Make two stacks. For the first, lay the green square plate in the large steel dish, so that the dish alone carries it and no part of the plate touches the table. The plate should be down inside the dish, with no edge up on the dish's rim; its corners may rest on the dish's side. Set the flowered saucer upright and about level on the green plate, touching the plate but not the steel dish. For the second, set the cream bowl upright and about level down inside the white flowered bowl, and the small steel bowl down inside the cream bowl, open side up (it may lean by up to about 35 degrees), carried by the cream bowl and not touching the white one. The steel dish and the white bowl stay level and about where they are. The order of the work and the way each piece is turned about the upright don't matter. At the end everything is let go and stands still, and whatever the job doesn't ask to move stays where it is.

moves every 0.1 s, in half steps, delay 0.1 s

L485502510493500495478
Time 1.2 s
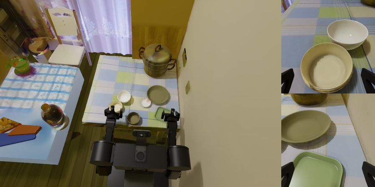C557 R566805405504539592600501495099e571813288 L449806408503540592600503496099e433813292

R498496501 L472504519486502491478
R499496503 L450498535486498491460
R498496501 L444500535485498492466
R498496501 L453504531485498492479
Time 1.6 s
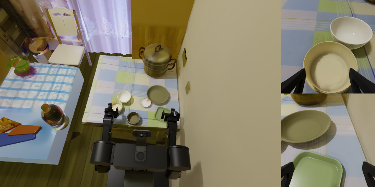C557 R566805405504539592600501495099e571813288 L445806411508548587600493495054e430812296

R498496501 L467504519491498496500
L473504518494500496492
L478506514491500496492
L471502517493498499495
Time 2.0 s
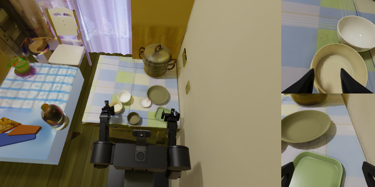C557 R566805405504539592600501495099e571813288 L440807414511554583599487496036e427811302

L476498515496500497500
L479504511495500498500
L481504507
L485500510497500499500
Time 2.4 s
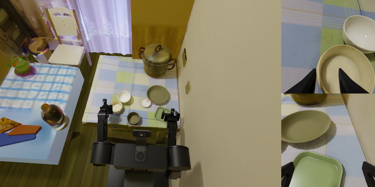C557 R566805405504539592600501495099e571813288 L437808416512557581599485496033e425810305

L483500511495500498500
L479500511496500500500
L484498508
L488502504
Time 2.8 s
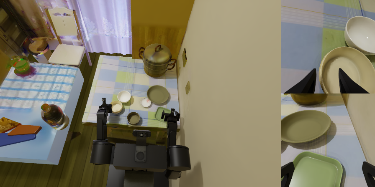C557 R566805405504539592600501495099e571813288 L436808417513559580598482496033e424809306

L493502504
L492500502
L493500504
L495500503
L495498503
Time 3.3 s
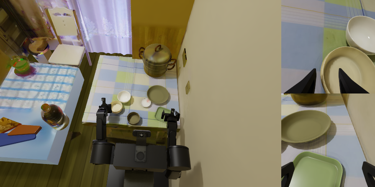C557 R566805405504539592600501495099e571813288 L435808417513559579598483496033e424809307

L496498502
hold
hold
hold
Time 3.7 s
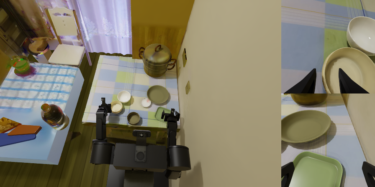C557 R566805405504539592600501495099e571813288 L434808418513559579598483496033e423809308

hold
L500508504493500499500
L500516509487502500500
L500520518484502499500
L502528517480504501500
L510536515482504500500
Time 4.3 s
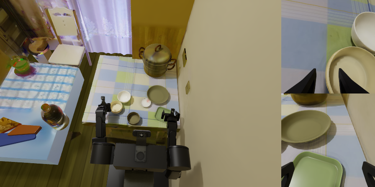C557 R566805405504539592600501495099e571813288 L433811420513568572598483498033e423808311

L513540511487504500500
L513538504491504500500
L512530501
L511516499498502501468
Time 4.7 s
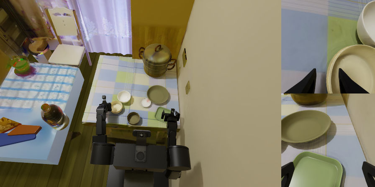C557 R566805405504539592600501495099e571813288 L433817422514572568598482498033e422807314

L510510497498502501468
L512508496498502501482
L512508496
L512506496
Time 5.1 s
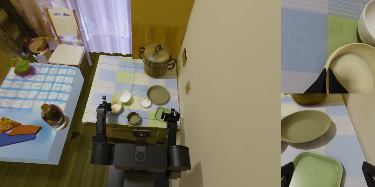C557 R566805405504539592600501495099e571813288 L433817422514572568598482498004e422807314

L512506496
L505494493
L502480490
L501452493504500500498
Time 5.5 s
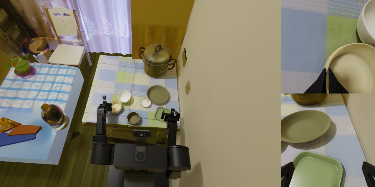C557 R566805405504539592600501495099e571813288 L434817421514573567598483498003e422807314

L499426498511498499498
L497410504522498500498
L497404508529496499498
L495418503526496498498
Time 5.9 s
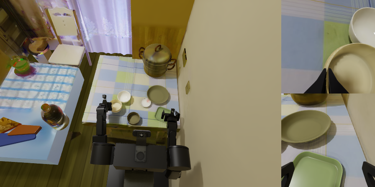C557 R566805405504539592600501495099e571813288 L435808420514569571599483497003e422807314

L496432502524496499498
L496460502513498500498
L497480499506498499498
L497488499
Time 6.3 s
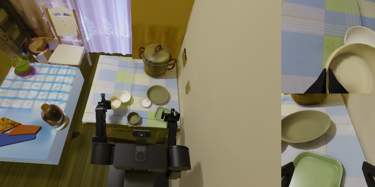C557 R566805405504539592600501495099e571813288 L434799421513561578599484497003e422807314

L497488499
L497488499e495498498
L497488499
L501492497
L502496499
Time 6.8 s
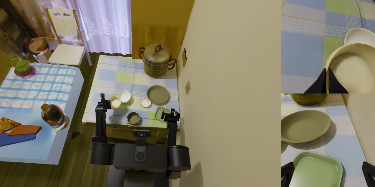C557 R566805405504539592600501495099e571813288 L434798421512560579599483498003e422807314

hold
hold
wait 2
L513496520502500499498
L528494542506500499498
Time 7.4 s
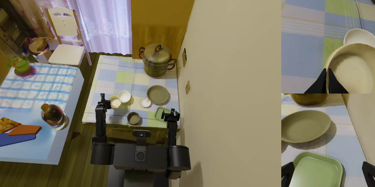C557 R566805405504539592600501495099e571813288 L434797421512559580598483498003e423807316

L543494561
L552506566495502498498
L552510566492502497498
L547506566488504499498
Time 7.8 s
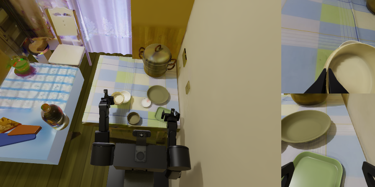C557 R566805405504539592600501495099e571813288 L441795432513557581598483497003e426806324

L548510563484504499498
L545506562484502499498
L538534548484504499498
L529556535485504501498
